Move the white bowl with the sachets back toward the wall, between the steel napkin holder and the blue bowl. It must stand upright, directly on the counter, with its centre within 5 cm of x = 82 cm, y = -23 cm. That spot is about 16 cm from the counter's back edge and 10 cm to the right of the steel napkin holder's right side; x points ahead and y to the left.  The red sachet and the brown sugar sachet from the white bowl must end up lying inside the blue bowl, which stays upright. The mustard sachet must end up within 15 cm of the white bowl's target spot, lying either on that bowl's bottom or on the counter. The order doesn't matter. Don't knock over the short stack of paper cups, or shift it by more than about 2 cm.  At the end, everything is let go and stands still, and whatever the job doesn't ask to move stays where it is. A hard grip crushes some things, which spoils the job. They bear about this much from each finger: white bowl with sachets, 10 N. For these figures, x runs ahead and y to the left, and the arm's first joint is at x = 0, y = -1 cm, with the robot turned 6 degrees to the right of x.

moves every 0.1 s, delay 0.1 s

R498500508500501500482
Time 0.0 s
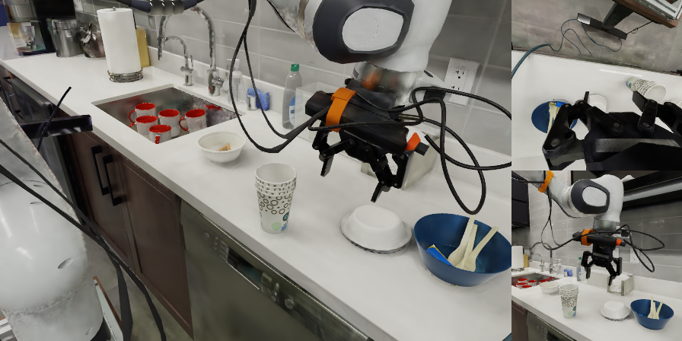C530 R543584382491599512421485559088e440487337

R496500516499502500482
R493500529499504500485
R490501539499506499494
R489501546499507499500
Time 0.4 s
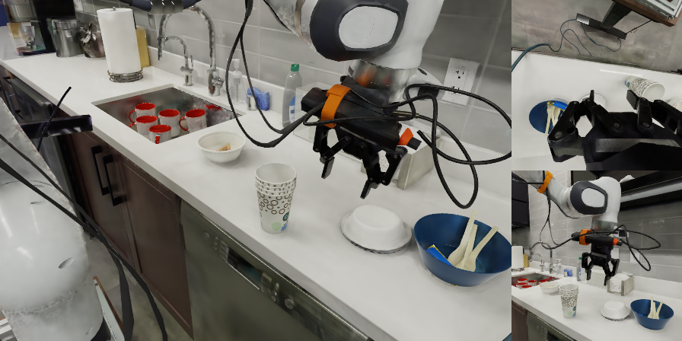C530 R541584387490599511422486561070e440487338

R490501549499508499500
R490502549499508499500
R491501549500509499500
R491501549500509499500
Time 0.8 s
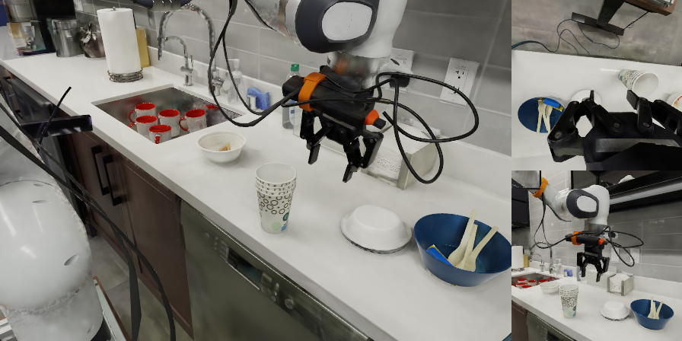C530 R537585401492599509426488566070e440487340

R492500549500509499500
R492500550500509499500
R491500551500509499500
R490501551500508500500
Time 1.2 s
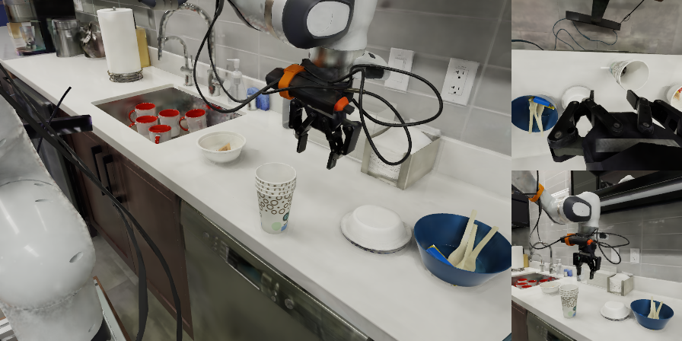C530 R533586414494600508431490572070e441487343

R489502551500508500500
R489503550500509500500
R488504550500509500500
R487505549500509500500
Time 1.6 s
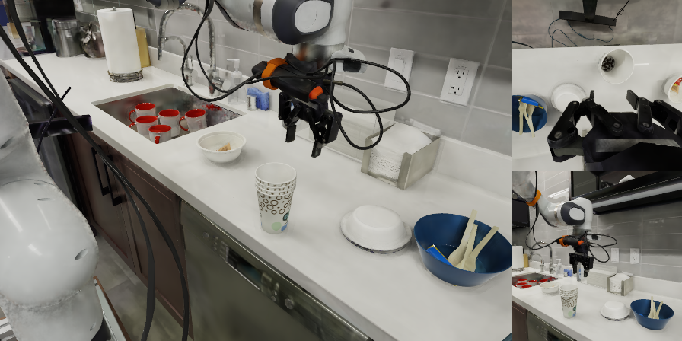C530 R528587427495600507436492576070e443488348

R486506549500509500500
R484506548500509500500
R483507548500509500500
R482507547499508499500
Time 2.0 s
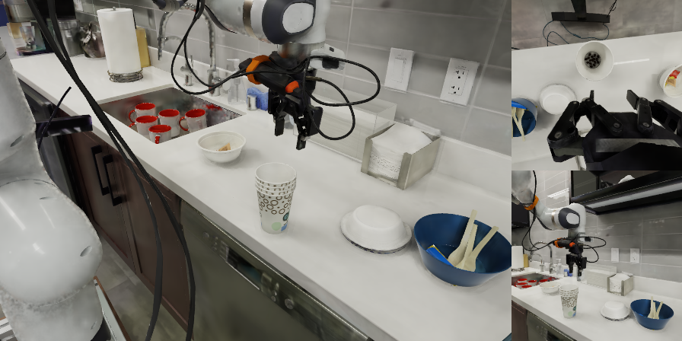C530 R522589439496600506442493581070e445488352

R482508546499508499500
R482509545499508499500
R482510544499508499500
R482511542498508498500
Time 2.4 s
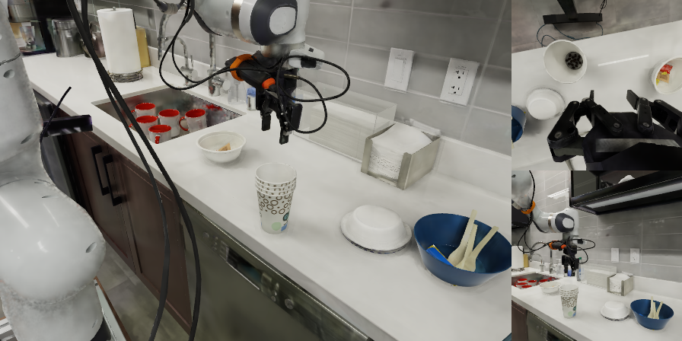C530 R514592452496600506448493585070e447490357

R482511541498508498500
R482512541498508498500
R481512541498508498500
R481512541498508497500
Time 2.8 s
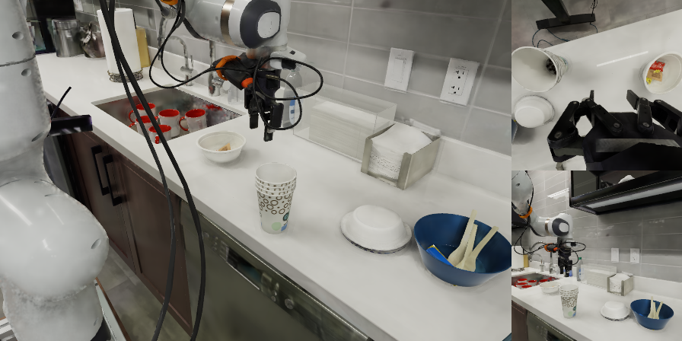C530 R506596462496600504454494589070e449491363

R481512542498507497500
R480512542498507497500
R480512542498507498500
R481513542498508498500
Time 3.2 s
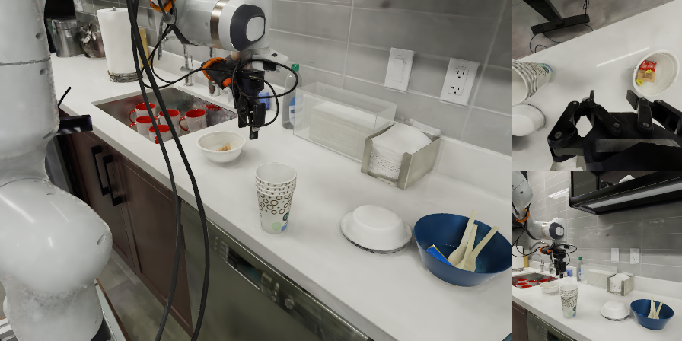C530 R498600473498600503460497591070e450494370

R481514542498508498500
R481515542498507498500
R480516542498507498500
R480516542498506498500
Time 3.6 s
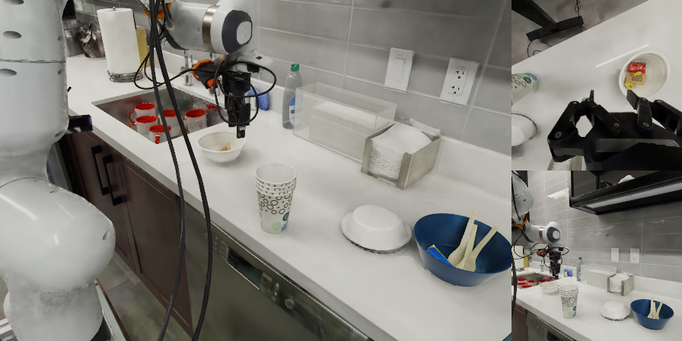C530 R490604483498600501466498594070e452497377

R480517541498506498500
R480517540498506498500
R482516537498505498500
R487513530498504498500
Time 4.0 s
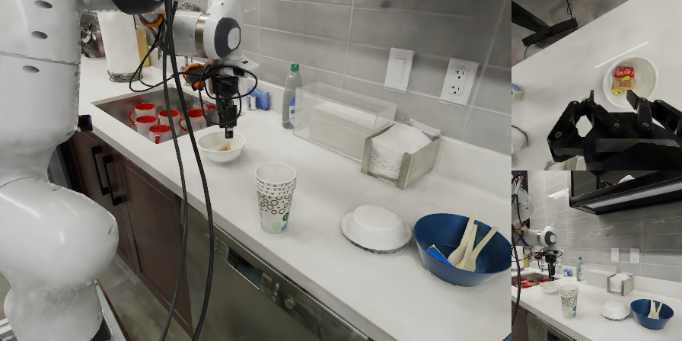C530 R482610494498600500470499596070e452502385

R490511526498504498500
R493508521498503498500
R494506518498503498500
R495504515498502498500
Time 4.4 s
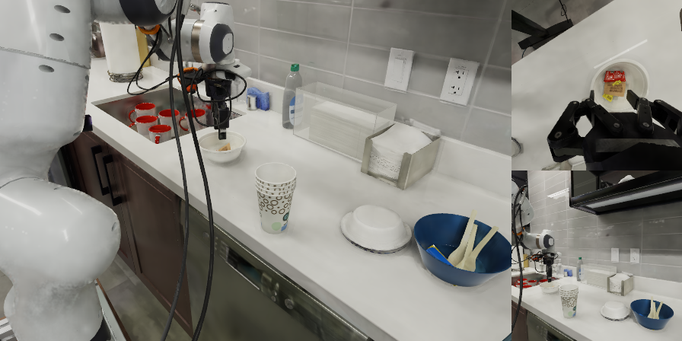C530 R478614500499600500473500596070e452506390

R496503512498502498500
R497502510498502498500
R497502509498502498500
R498502508498502499500
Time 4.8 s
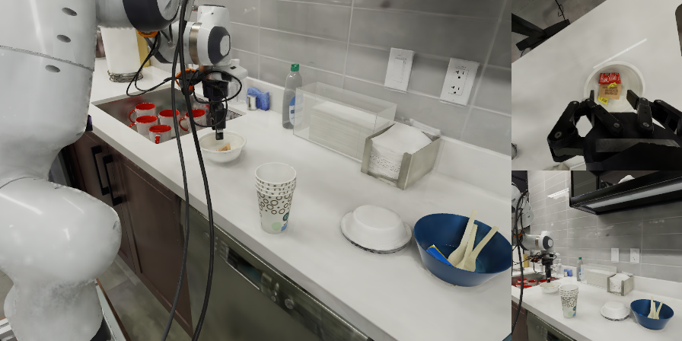C530 R476615503499600500474500597070e452508393

R498502508498502499500
R498502508498502499500
R499501506498501498500
R500500504498501498500
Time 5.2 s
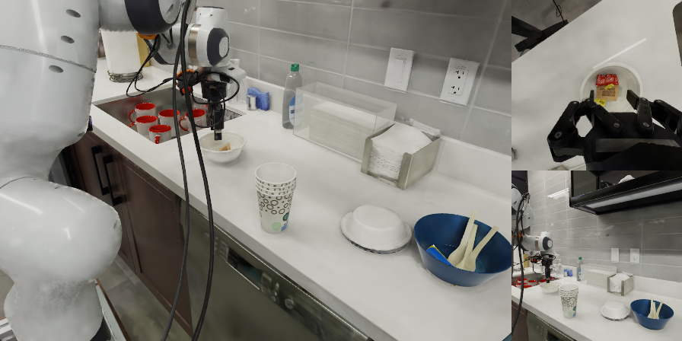C530 R475616505499600500475500597070e452509394

R501498503498501498500
R502498502
R503497501
R503498501
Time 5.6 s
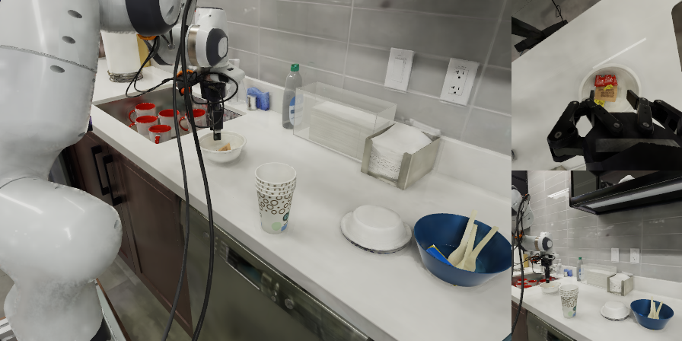C530 R475616505500600500475500597070e452509394

R502498501
hold
hold
hold
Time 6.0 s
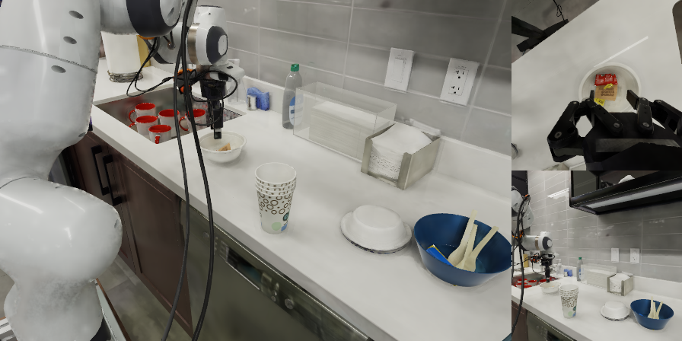C530 R475616505501600499476502597070e452510395

hold
hold
hold
hold
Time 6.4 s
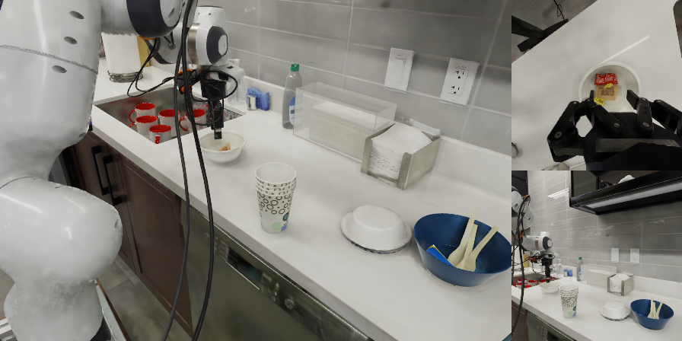C530 R475616505501600498476502597070e452510396

hold
R499505500500495500500
R499511500500489500500
R498521500500482501500
R498529500500478501500
R498525502501481501500
R498525503502486501500
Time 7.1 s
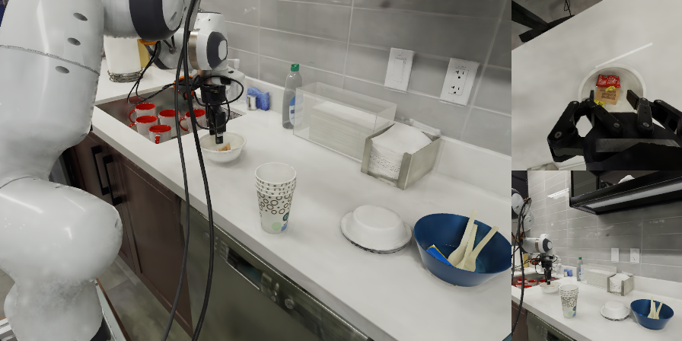C530 R475622504502600496461504592070e452512397

R498521504503491501500
R499519503503493501500
R499513503503495501500
R499512502503496501500
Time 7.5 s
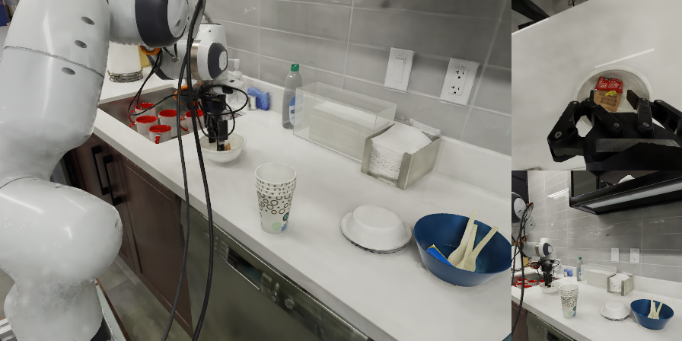C530 R475627505502600496455505589070e453514399

R499510502503497501500
R499511502503497501500
R499511501503497501500
R499511501503497501500
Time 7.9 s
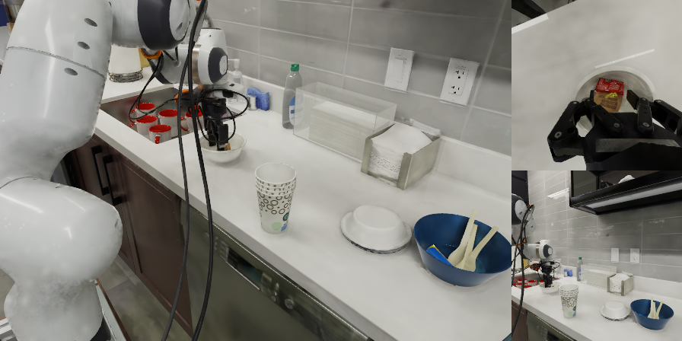C530 R475630505502600496455505589070e453515400

R499510501503497501500
R499508501503497501500
R499506501503497501500
R499505500503497501500
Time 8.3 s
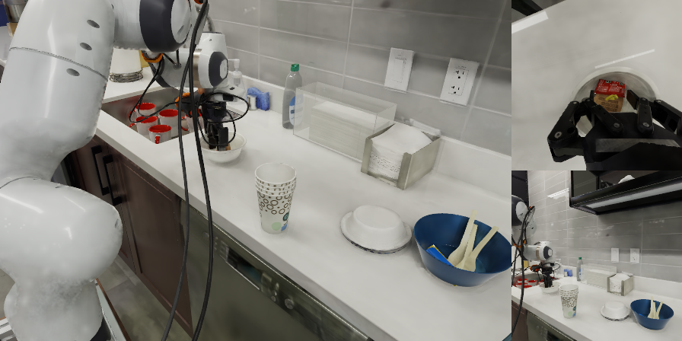C530 R475632505502600496455505589070e454516401

R499504500503497501500
R499503500503497501500
R499503500503497501500
R500503501503497501500
